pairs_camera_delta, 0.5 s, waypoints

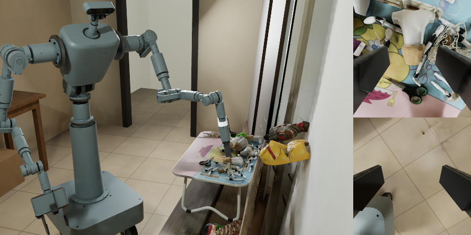R -568 525 1648, 24 97 8, -77 24 -59, 88. L 267 176 1798, 21 92 33, -7 35 -94, 70. Base. Camera 855, 0 -94 -34

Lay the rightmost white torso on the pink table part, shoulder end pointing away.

R: position x=+0 y=+0 z=+0 | L: position x=+2 y=+24 z=+0 rotation rx=-0.2 ry=+0.5 rz=+0.7 grip=-1
